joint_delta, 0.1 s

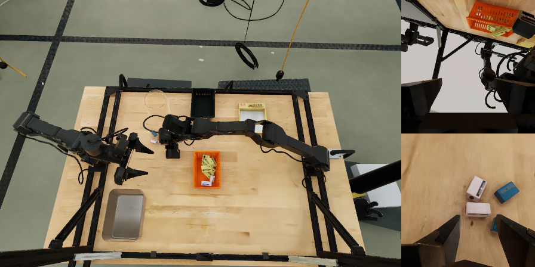R joints -9 150 127 -24 -1 -16, 98 191 32, 10 67 -74, 98 7 20, 32. L joints -20 20 14 -6 -11 -17, -57 211 200, -15 -97 -21, 96 -10 -25, 80. Camera -295 25 1009, 40 0 -92, 2 -100 0

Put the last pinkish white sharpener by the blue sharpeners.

R499482496490499500499
